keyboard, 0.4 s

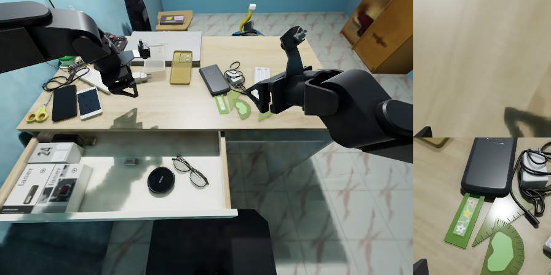R 137 270 299, -41 57 72, 87 0 50, 70. L -229 334 375, 12 97 22, 39 16 -91, 66. Base. Camera 423, 0 87 50, 100 0 0

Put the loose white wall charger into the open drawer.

R> z2 L> a21 r8 w53 i2 e7 j2 x5
